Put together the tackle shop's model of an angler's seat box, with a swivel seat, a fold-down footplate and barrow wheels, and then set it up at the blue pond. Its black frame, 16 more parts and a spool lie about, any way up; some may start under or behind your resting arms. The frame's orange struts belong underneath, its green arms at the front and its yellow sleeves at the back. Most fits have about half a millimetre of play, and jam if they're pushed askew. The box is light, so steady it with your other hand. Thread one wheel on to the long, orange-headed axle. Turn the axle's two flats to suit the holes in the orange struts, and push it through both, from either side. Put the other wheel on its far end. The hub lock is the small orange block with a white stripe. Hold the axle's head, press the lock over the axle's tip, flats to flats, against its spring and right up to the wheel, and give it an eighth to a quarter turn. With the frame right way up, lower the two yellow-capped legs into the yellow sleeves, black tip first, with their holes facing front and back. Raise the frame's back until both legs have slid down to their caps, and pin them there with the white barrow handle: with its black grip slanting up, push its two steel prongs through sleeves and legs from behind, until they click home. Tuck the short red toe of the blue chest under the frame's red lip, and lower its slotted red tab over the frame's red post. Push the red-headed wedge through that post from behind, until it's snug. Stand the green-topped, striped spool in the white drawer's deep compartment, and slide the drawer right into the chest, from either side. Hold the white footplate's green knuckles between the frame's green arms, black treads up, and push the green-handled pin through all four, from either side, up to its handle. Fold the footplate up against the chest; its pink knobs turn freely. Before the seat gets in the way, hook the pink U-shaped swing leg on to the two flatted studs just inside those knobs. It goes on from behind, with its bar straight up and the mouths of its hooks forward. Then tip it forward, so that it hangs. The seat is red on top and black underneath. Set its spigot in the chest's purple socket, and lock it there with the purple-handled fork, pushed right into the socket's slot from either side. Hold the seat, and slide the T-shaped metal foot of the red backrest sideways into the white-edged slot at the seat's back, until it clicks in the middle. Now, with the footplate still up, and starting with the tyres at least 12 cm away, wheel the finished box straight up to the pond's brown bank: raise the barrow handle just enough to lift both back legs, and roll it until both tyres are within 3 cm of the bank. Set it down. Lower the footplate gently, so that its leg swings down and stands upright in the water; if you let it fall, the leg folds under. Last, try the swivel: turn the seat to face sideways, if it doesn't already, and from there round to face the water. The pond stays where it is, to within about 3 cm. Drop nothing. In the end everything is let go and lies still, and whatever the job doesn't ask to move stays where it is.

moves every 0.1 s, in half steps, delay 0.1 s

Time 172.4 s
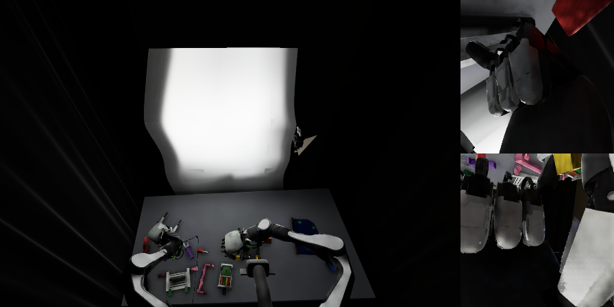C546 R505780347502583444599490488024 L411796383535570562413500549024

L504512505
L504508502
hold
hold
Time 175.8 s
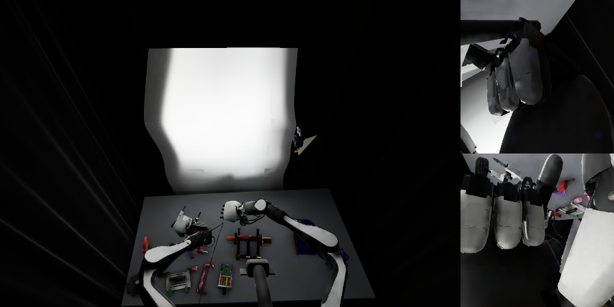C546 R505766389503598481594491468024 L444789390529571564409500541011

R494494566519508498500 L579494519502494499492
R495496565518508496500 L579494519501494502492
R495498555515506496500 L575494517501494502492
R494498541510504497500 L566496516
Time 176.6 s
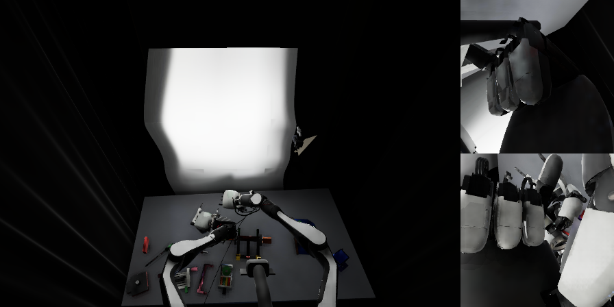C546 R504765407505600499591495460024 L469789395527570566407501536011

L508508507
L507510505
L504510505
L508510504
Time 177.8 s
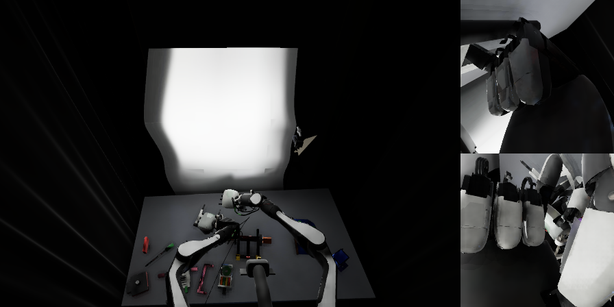C546 R504765408506600500591495460024 L472794396525571566406500535011

L500496503
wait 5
L500508500
L500514500
L499520498
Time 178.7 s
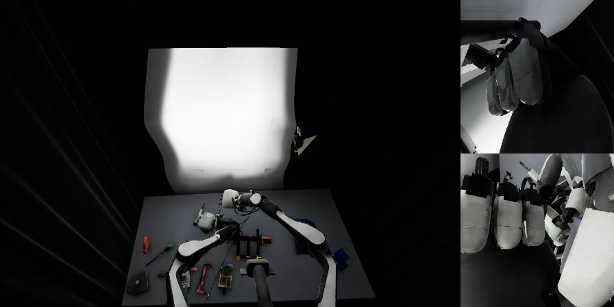C546 R504765408506600500591495460024 L472793397524570567406500534011

L500522497500498500492
L503518498
L503516498
L503516498
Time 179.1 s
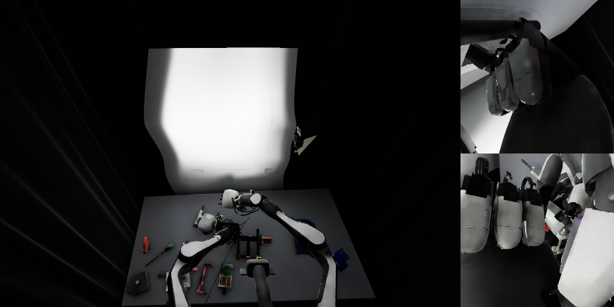C546 R504765408506600500591495460024 L471796397523570568405499533011

L503512498
L500508497
L500504497
hold
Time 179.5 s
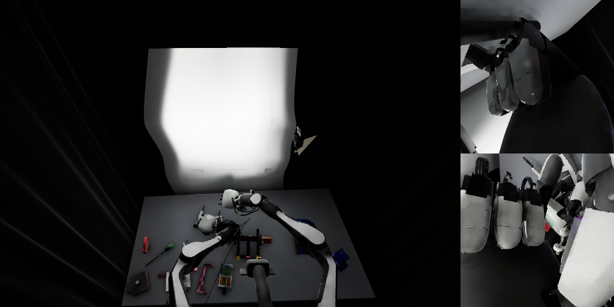C546 R504765408506600500591495460024 L472798397523570568406500533011

L502504499
L502504499
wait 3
L502500499500500500517
L500500500500500500517
L500500500500500500514
L500500500498500501508
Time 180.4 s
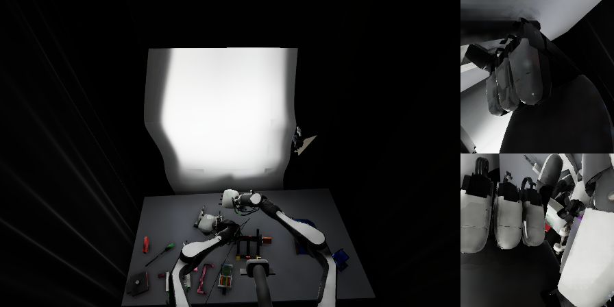C546 R504765408506600500591495460024 L472798397523570568406500533015

L500500500498500501507
L502502499500500500506
L502502499500500500505
L500500497500500500505
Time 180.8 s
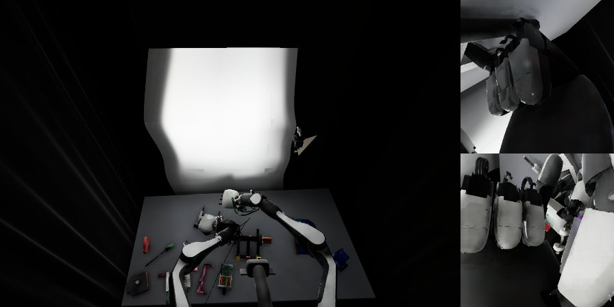C546 R504765408506600500591495460024 L472798397523570568405499533018

L500500500500500500505
L498500501500500500505
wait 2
L499470498501506502500
L496440498502512506500
L496444501504510505500
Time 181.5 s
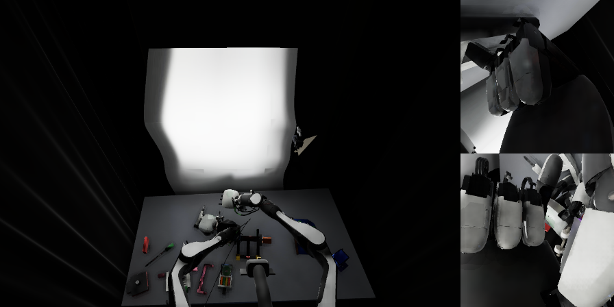C546 R504765408506600500591495460024 L472797396524570567406499534018

L488460501506516508500
L488476491506528513500
L491482482505536516500
L489482480507536515500
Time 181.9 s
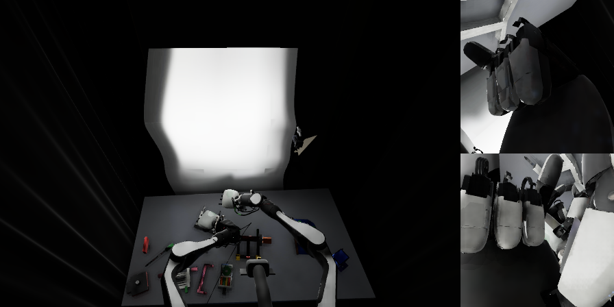C546 R504765408506600500591495460024 L472788395530569565413491549018

L489482480508536517506
L488484479508536517506
L489488476508538517507
L490488475505538516506
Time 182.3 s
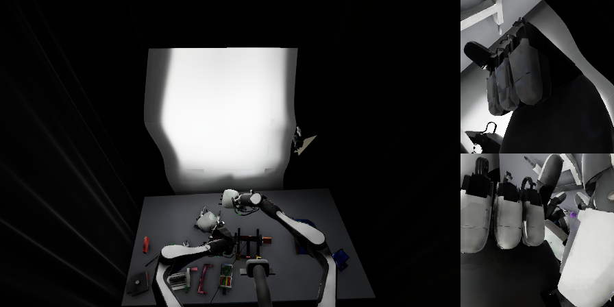C546 R504765408506600500591495460024 L472785391538570561430480568019

L487488474505536516507
L489488476508536517507
L489490476508536517508
L490490475507536515507
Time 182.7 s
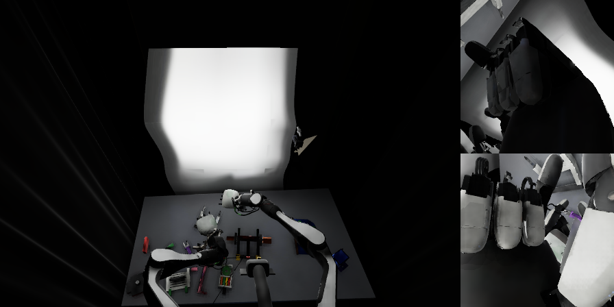C546 R504765408506600500591495460024 L470783387545572553452469582022

L490488475507536515506
L489488476508536517505
L489488476508536517505
L490488475508538517505
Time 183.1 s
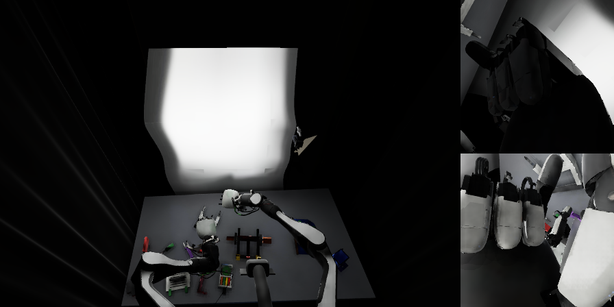C546 R504765408506600500591495460024 L469782382549574545477461589024

L489488476508538517505
L487488474506536518505
L489488476506536518500
L489488476508536517500
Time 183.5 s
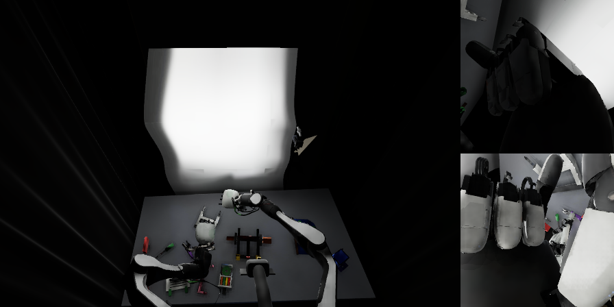C546 R504765408506600500591495460024 L469780377551577537501457590024

R475516491 L488490479508532517500
R452534482500498503500 L489492483507526515500
R434546471500494503500 L493492485504524512500
R453536473 L494494489503516508500
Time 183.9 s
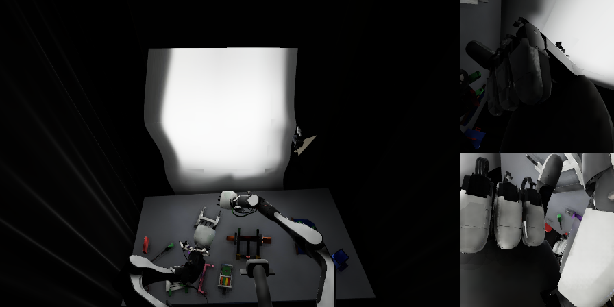C546 R499767407504600501591496460024 L467778373551581529526453584024

R453532476 L493494491503516508500
R448534480500498503500 L493494488503520510500
R439540477 L492494486506522513500
R454532478498496501500 L491494492505514509500
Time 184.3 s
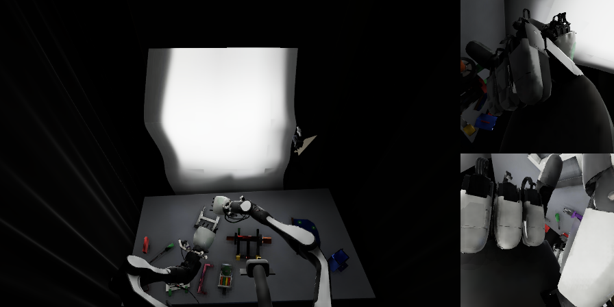C546 R490773403503600501592498461024 L467777370550583524540453579024

R450532476500494503500 L493496491503516508500
R445536475 L493494488505520509500
R440542476500500503500 L490494487506522513500
R455532479 L492494493505514509500
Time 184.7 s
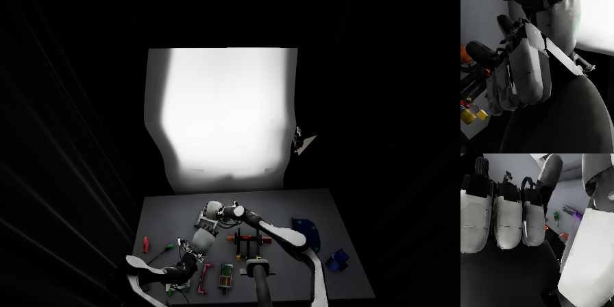C546 R481779400501600502593499463024 L467777367549585520552454572024

R460542478 L493494491505518509500
R464556483500496500500 L493494485504524512500
R473556488 L490492487506522513500
R486538488 L489490486507526512500
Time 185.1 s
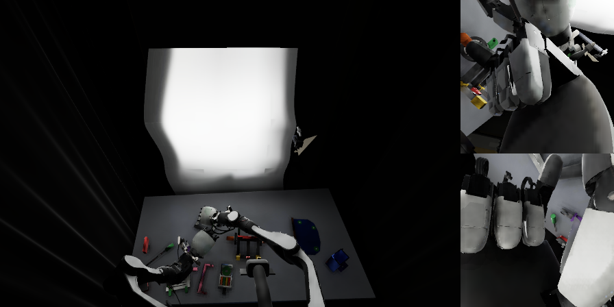C546 R473787397500600502594500465024 L467776365546587515564456563024

R490514490 L489492480507532515500
R496502498 L488490479509536518500
L488488479509536518500
L488488479509536518500
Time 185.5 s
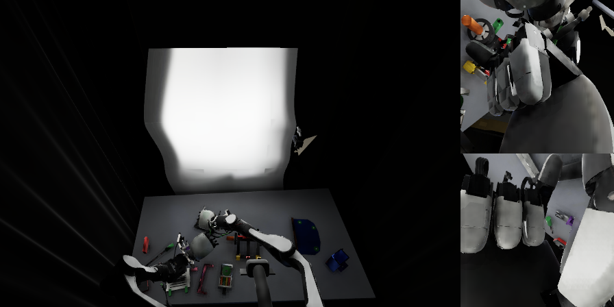C546 R471791395501600501594499466025 L466774360541591509579460546024

L488488482511536517500
L489488483510534515500
L490490485508528514500
L492492486507524512500
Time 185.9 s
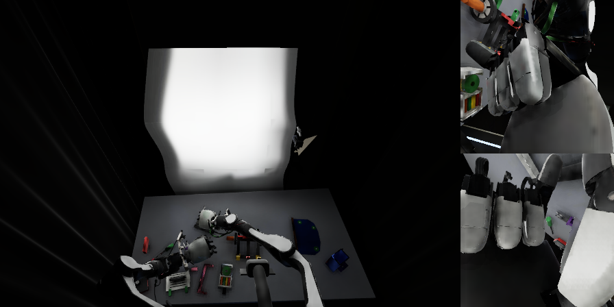C546 R471791395501600501594500466025 L465773356533594505591467523024

L494492489506522511500
L494492489505522509500
L494492489505520509500
L494492492505516509500
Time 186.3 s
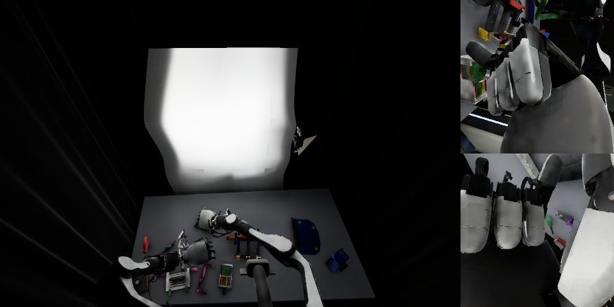C546 R472791395501600501594500466025 L464772353527596503596473508024

L496494498504508505500
L496496501
L497498502
hold
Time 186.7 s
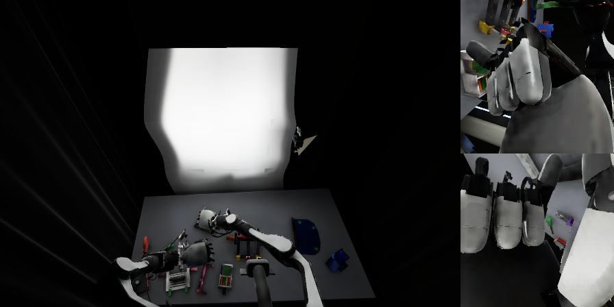C546 R472791395501600501594500466025 L464771352525597504597475502024

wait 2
R500512500
R500520500
R502526499
R499528493
R495522491
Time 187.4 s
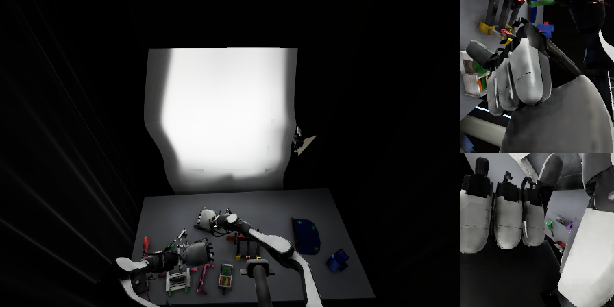C546 R473792397501600502594500465025 L464771352525597504597475503024

R495520494
R496518495
R496520495
R498516494
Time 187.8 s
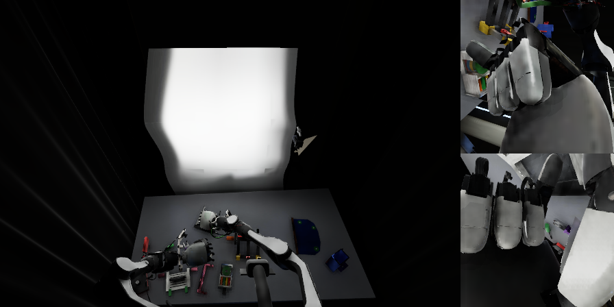C546 R472796397501600502594500465025 L464771352525597504597475503024

R497512492
R496506495
R496504495
R495504494
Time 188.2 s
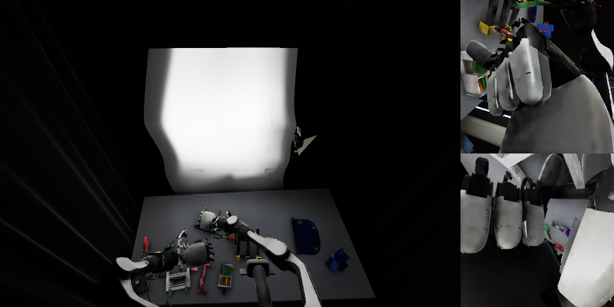C546 R472797397501600501594500465025 L464771352525597504597475503024

R496504495
R496504495
R496504495
R498504494
R498504494
R500502497
hold
R502504496498500501496
R502506493
R502508493500500500494
R503510490500500500495
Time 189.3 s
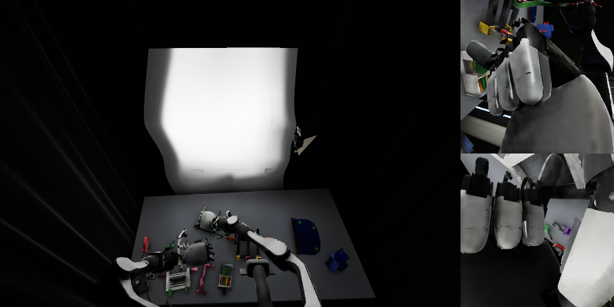C546 R472797397500600502593501464025 L464771352525597504597475503024

R503508490500500500478
R501508492499498498479
R499506493497498500489
R499504493498498501493
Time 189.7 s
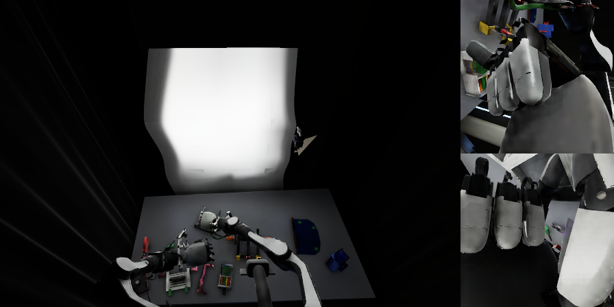C546 R473798397500600503593501463011 L464771352525597504597475503024

R498504491498498501493
R499504493497498500493
R499504496
R499504496
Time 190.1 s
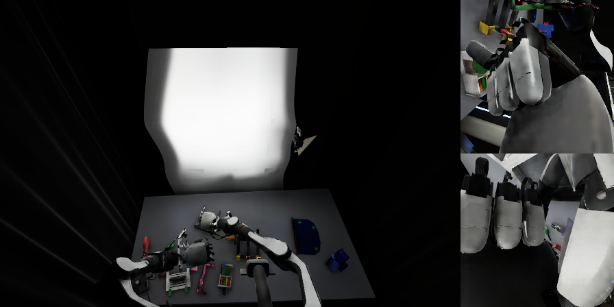C546 R473798396500600503593501464011 L464771352525597504597475503024

R499504496
R499502496
R499502496
R499502496
R499502496
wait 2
R505472493
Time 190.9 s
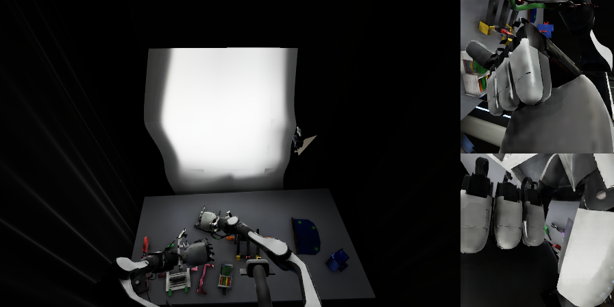C546 R473798396500600502593501464011 L464771352525597504597475503024

R510444490498498501493
R513422497500496503493
R532414505504496502493
R549410510507498502493
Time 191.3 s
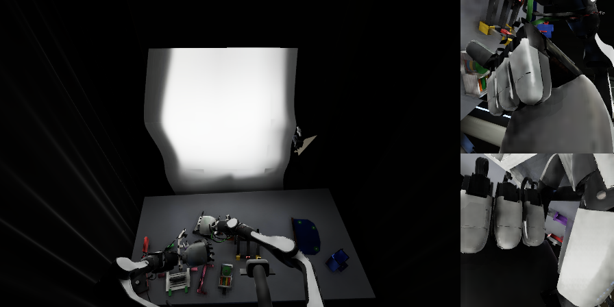C546 R473794387500600494595498469011 L464771352525597504597475503024

R562422507505500503493
R564428500505500503493
R562428494504498505493
R558428495504498505493
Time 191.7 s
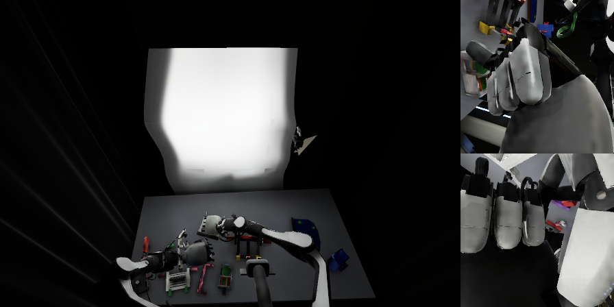C546 R481784381500600490596497472011 L464771352525597504597475503024

R558430495502500503493
R559430494502498503493
R556430494504498505493
R558430493504500505493
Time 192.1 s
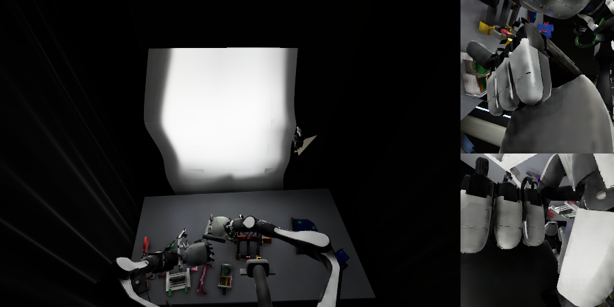C546 R490776373500599486597497476011 L464771352525597504597475503024

R559432491504500505493
R557434491504498505493
R556438487504498505493
R555440482504500505493
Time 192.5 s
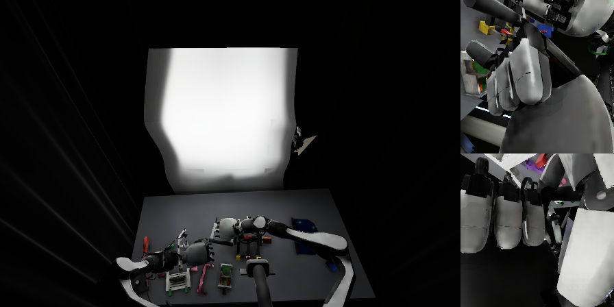C546 R500768366499598482598497480011 L464771352525597504597475503024

R555442482504500505493
R553450476502500506493
R552458469501500504493
R548464467501500504493
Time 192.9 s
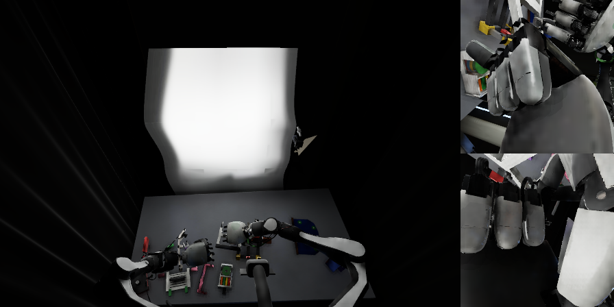C546 R507762358499598478599497483011 L464771352525597504597475503024

R544472462501498504493
R541478458502500506493
R539486456501500504493
R540492453500500503493
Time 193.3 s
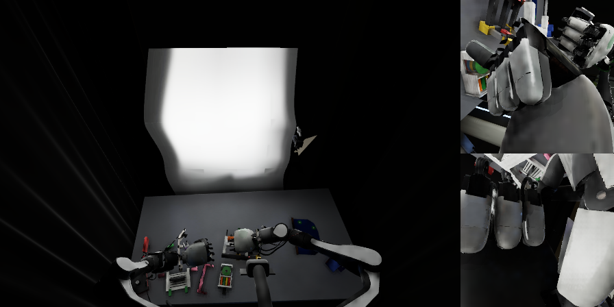C546 R515760345499596474599498488011 L464771352525597504597475503024

R537494453501500504493
R534496456501500504493
R535502454500500503493
R535506454500502503493
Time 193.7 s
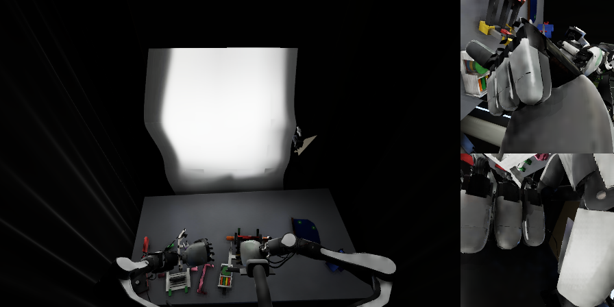C546 R521761332498595470600499492011 L464771352525597504597475503025

R534508456500502503493
R530514464 L529506508496506501500
R526522472504506499493 L557508514491512502500
R521526475504506499493 L572508520494514502500
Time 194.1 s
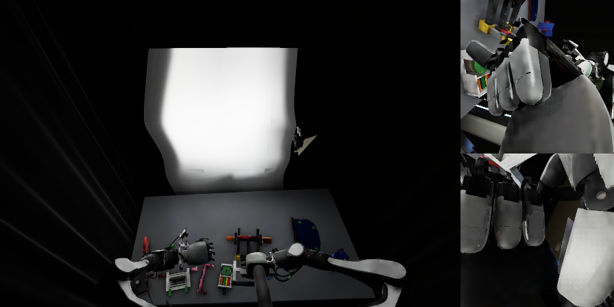C546 R526764322498594467600501494011 L464771352524597502597476502025

R514514492504504499493 L575512517497514505500
R508502507 L578512518496512508500
R503494520506504501493 L572510517496512508500
R503494523508504501493 L573510519499510508500
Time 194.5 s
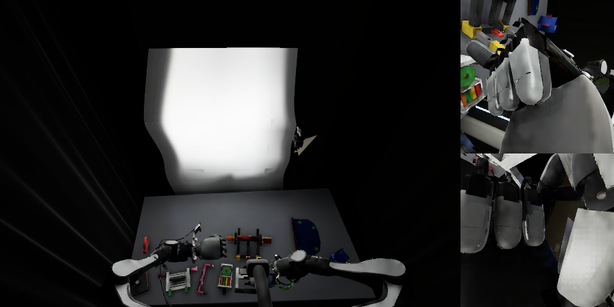C546 R528768316498594466600499494011 L480772357521598494598479495025

R501494524508504501493 L575510520499508511500
R501494524508504501493 L574508516497508510500
R501494517506504501493 L578508518500506510500
R500496510 L578510518503504513500
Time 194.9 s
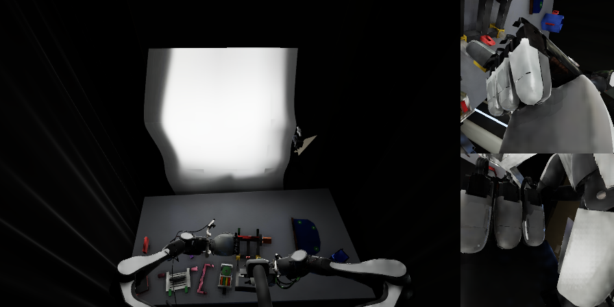C546 R529768317498595467600500492011 L491774359515598491598485491025

R501498507 L575508517503504513500
R501498504 L576508516503502510500
R498498501 L572508517505498509500
L564506513503498508500
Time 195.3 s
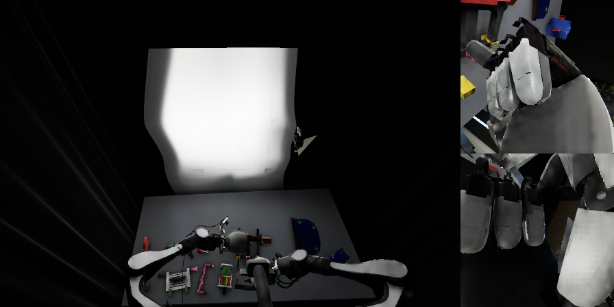C546 R529767319497595469600500491011 L504775363506599490599493491025

L553504509505500506500
L537512509504500505500
L527518505
L520520502
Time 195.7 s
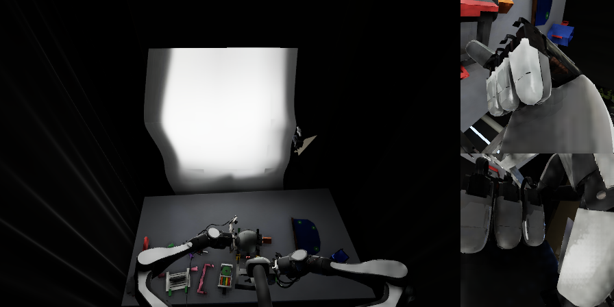C546 R529767319497595469600500491011 L514777365502600492600498492025

L516518500500498503500
L513514500
L513512500
L513514500
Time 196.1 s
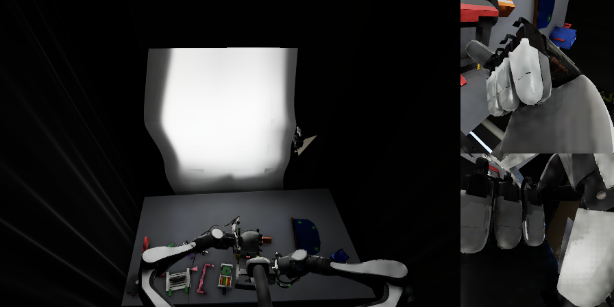C546 R529767319497595469600500491011 L516780366501600492600499493025

L513516500
L510510500
L506504498
hold
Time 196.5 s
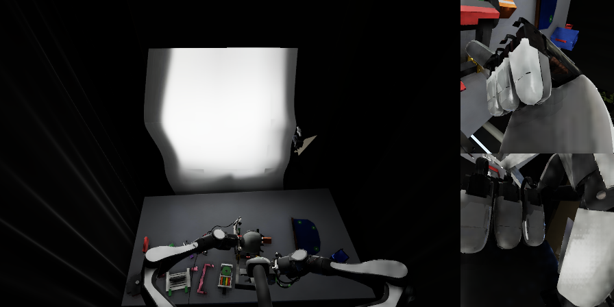C546 R529767319497595469600500491011 L518782366500600492600499493025

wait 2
L502514499501500502500
L502524499
L501528494
L502522496
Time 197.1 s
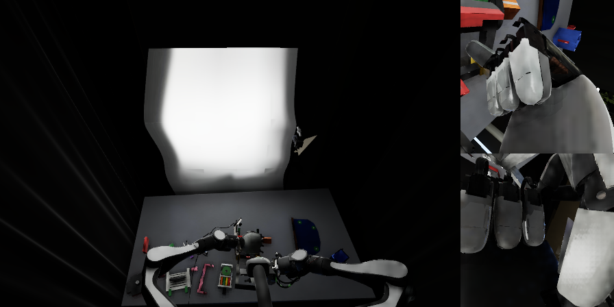C546 R529767319497595469600500491011 L518784366500600493600500493025

L502516499
L502514499
L500516497
L502516496
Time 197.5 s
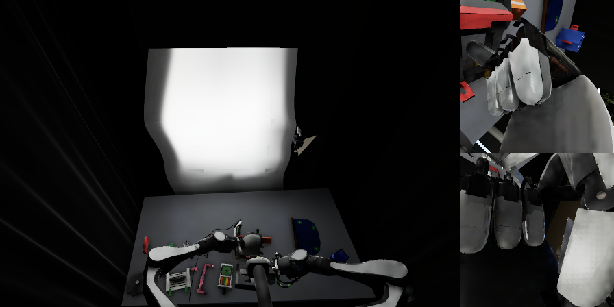C546 R529767319497595469600500491011 L518787366500600493600500493025

L500512497
L502506499
hold
hold
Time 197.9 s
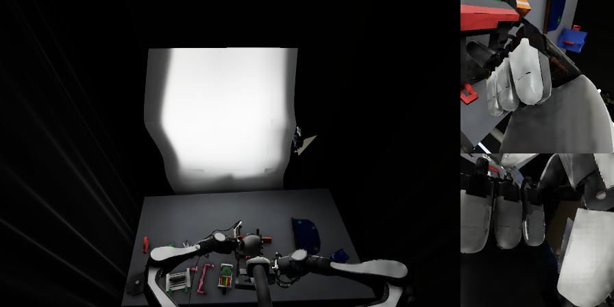C546 R529767319497595469600500491011 L518789366500600493600500493025

hold
L502502499498500501473
L499502498498500501473
L500500500500500500485
